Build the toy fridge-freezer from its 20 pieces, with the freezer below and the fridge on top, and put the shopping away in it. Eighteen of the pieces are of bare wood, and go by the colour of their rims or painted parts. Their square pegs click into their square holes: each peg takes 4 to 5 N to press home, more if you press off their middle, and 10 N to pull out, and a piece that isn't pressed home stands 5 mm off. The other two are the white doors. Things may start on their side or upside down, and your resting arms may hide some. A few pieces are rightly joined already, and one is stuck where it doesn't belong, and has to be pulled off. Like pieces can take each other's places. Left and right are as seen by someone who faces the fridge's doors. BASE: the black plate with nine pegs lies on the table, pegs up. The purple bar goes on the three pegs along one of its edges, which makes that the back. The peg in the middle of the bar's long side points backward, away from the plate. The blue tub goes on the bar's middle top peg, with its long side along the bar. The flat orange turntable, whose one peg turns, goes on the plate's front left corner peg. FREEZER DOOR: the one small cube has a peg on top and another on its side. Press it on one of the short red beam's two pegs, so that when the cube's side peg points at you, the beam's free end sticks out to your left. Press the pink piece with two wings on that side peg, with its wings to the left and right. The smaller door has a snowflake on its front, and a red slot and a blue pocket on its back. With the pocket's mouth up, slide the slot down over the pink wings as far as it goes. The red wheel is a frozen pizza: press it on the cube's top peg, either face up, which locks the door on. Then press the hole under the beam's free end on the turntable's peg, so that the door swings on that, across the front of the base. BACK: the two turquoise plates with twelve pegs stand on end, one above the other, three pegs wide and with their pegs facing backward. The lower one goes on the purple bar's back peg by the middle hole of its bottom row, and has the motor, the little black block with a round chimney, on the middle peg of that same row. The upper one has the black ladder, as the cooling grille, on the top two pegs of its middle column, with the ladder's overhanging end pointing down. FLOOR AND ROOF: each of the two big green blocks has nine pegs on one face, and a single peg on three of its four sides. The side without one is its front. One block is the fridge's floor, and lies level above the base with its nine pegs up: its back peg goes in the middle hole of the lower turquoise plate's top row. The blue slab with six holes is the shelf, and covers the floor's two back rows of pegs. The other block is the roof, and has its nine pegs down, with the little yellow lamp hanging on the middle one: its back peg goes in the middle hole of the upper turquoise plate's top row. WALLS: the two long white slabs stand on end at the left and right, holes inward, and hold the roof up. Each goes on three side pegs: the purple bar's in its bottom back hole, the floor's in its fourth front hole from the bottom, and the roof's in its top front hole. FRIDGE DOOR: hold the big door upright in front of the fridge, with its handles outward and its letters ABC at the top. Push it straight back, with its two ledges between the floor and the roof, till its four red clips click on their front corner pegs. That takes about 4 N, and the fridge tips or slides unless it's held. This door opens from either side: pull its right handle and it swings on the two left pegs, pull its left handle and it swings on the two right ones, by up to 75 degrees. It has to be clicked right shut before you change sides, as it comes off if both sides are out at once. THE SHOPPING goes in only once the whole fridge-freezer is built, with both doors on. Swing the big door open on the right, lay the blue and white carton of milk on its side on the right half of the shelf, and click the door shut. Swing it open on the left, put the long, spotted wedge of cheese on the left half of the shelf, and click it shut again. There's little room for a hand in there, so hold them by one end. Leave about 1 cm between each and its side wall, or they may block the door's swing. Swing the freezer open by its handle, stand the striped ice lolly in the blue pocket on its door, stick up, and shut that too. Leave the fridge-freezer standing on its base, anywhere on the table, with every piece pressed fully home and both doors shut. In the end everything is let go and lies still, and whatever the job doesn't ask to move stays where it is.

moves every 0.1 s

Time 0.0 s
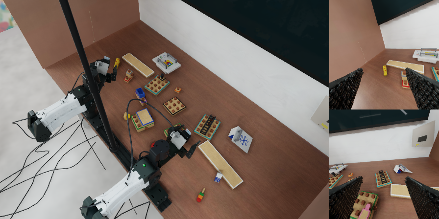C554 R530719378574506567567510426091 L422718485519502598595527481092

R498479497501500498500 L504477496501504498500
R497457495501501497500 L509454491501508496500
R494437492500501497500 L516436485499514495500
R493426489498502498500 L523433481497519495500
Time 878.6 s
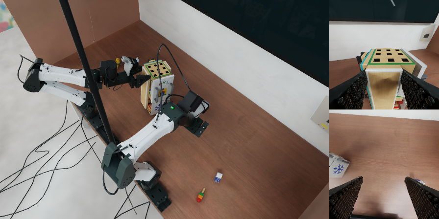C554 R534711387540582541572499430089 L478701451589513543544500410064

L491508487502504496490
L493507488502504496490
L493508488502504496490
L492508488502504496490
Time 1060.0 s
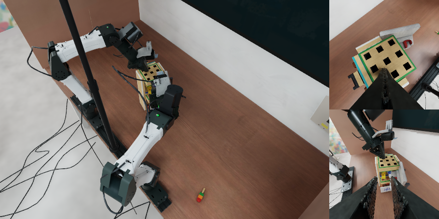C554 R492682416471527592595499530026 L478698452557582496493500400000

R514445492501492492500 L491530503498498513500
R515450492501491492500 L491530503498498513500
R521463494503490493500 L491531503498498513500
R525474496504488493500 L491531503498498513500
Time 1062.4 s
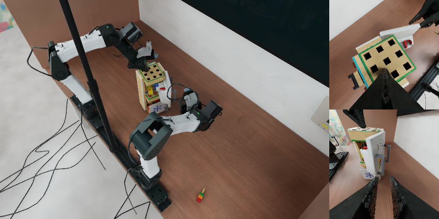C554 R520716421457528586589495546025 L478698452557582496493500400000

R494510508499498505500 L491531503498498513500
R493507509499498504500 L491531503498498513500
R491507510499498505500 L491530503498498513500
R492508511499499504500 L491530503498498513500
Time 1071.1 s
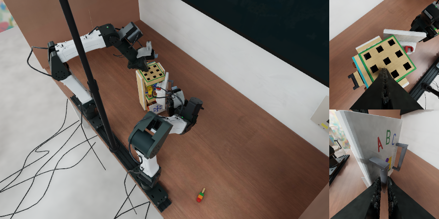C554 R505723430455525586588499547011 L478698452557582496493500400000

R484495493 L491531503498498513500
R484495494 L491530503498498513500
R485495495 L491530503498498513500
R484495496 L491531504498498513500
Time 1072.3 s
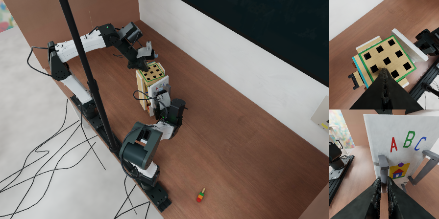C554 R489723428454526585588499547011 L478698452557582496493500400000

R487494503 L491531503498498513500
R492494503 L491530503498498513500
R494494502 L491531503498498513500
R496495501 L492531503498498513500
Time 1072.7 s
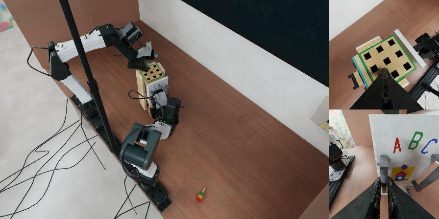C554 R485723429454526585588499547011 L478698452557582496493500400000

R498494500 L491531503498498513500
R499494500502501500515 L491530503498498513500
R499494499502500500515 L491530503498498513500
R499494499502500500512 L492531503498498513500
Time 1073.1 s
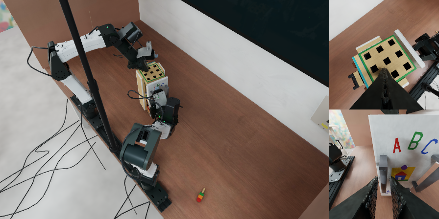C554 R485723430455526585588500547024 L478698452557582496493500400000

R500494499 L491531503498498513500
R500495499 L491531503498498513500
R500495499 L492530503498498513500
R500495499502500500513 L491530503498498513500
R499495499502500500513 L491531503498498513500
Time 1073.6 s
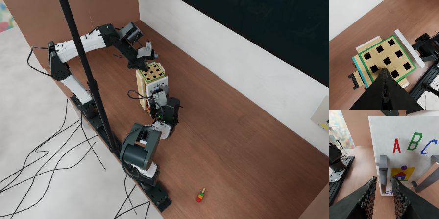C554 R485722430455525586588500547033 L478698452557582496493500400000

R499495499501500500507 L491531503498498513500
R500496499 L491531503498498513500
R500495499 L491530503498498513500
R500495499 L491530503498498513500
R499494503 L492531503498498513500
R498494505 L491531503498498513500
R498493508 L491531503498498513500
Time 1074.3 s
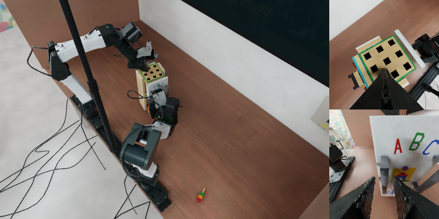C554 R484723430454526585588500547037 L478698452557582496493500400000

R500493509 L491530503498498513500
R500493509 L491530503498498513500
R500493509 L491530503498498513500
R500492508503501499500 L491531503498498513500
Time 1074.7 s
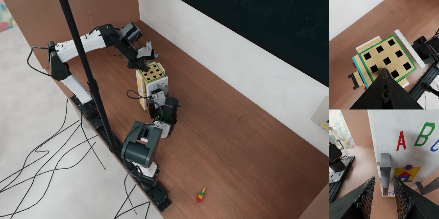C554 R483725431454526585588501547037 L478698452557582496493500400000

R501492506 L491531503498498513500
R501491505 L491531503498498513500
R501491505 L491531503498498513500
R501491505 L491530503498498513500
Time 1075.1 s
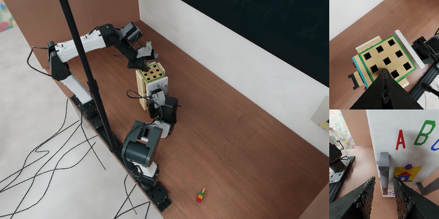C554 R483725431454527585588502547037 L478698452557582496494500400000

R501491505503500498500 L491530503498498513500
R500491505503500498500 L492530503498498513500
R501490505503500498500 L491531503498498513500
R501490505503500498500 L491531503498498513500
R501490505503500498500 L491531503498498513500
R501490505503500498500 L491530503498498513500
R501490505503500498500 L491530503498498513500
R501490505503500498500 L492531503498498513500
R501491505503500499500 L491531503498498513500
R501491505503500499500 L491531503498498513500
R501491504 L492530503497498513500
R500491504 L492530503497499513500
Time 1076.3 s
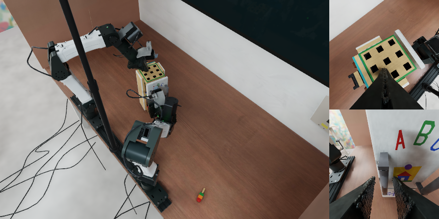C554 R483725431455527585588502547037 L478698452557582497494500400000

R502490501503500499537 L492531503497499513500
R503488499504500498537 L491533502497499513500
R504490496503500499518 L491533502497498513500
R504492493 L492531502497498513500
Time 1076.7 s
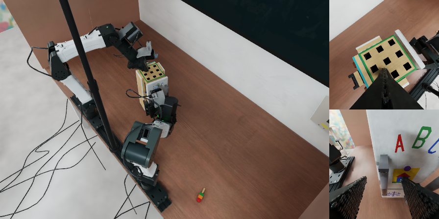C554 R483723431455526585589501546073 L478698452557582497494500400000

R504494490 L492531502497498513500
R506496487 L492531502497499513500
R507496482 L492531502497499513500
R506497480 L492531502497499513500
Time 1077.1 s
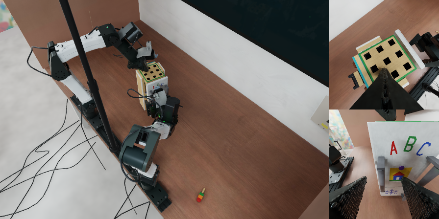C554 R486721429457525587589500545074 L478698452557582497494500400000

R504498480 L492531502497498513500
R502501482 L491532502497498513500
R501502483499497501500 L491532502497499513500
R501503484499497501500 L492531502497499513500
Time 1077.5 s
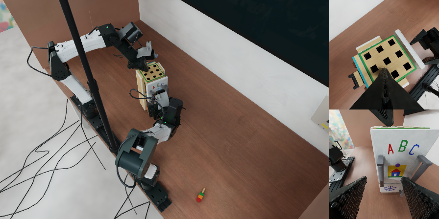C554 R488720426457526586589500545074 L478698452557582497494500400000

R502501485 L492530502497499513500
R502499486 L492531502497499513500
R501499487 L491532502497498513500
R499499490 L491532502497498513500
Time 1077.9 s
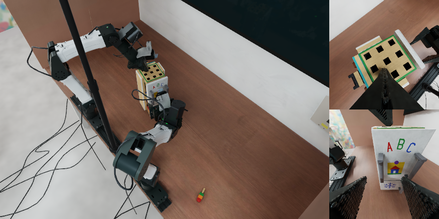C554 R490719424457526586589500545074 L478698452557582497494500400000

R499500492 L492531502497499513500
R498501493 L492531502497499513500
R499501493 L492531502497499513500
R499501493 L492531502497499513500
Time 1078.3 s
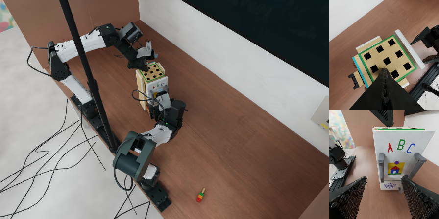C554 R490719423456526586589500546074 L478698452557582497494500400000

R499501494 L492531502497498513500
R499501494 L491532502497498513500
R499501494 L491532502497499513500
R499501494 L492531503497499513500
R499501494 L492531502497499513500
R498501494 L492531502497498513500
